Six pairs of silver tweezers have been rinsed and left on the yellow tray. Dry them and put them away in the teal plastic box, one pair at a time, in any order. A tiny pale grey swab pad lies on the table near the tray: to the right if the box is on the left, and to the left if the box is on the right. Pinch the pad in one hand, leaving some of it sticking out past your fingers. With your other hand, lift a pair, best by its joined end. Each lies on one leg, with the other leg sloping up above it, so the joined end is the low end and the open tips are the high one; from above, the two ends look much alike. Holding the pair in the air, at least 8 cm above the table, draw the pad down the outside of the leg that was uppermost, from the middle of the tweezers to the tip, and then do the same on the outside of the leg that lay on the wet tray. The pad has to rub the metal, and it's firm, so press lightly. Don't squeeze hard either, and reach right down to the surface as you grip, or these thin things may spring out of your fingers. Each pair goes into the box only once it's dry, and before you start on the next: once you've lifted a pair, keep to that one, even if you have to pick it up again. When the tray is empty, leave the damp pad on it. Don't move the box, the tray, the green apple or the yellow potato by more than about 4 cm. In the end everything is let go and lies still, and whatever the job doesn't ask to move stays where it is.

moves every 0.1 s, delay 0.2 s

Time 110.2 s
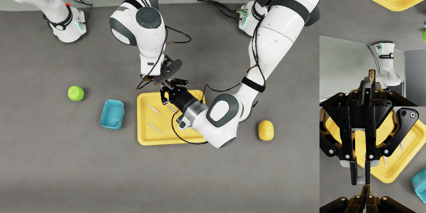C570 R483715354500600500424500435005e388611419 L489708349439522576423506436016e593643385

L494483495499500507490
L495485495499500507490
L497488496500500505490
L500493497501500504490
L501496499501500503490
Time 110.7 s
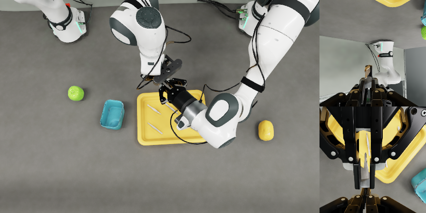C570 R483715354500600500424500435005e389611419 L488706349438522576423502436016e593643385

L501498500
L499498501
L499498501
L499498501
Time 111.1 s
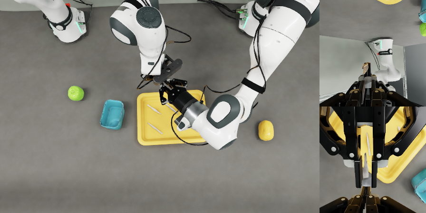C570 R483715354500600500424500435005e389611419 L488705348438520576423500436016e593644384

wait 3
L500507504
L500515506500501499490
L500517506
L500518506
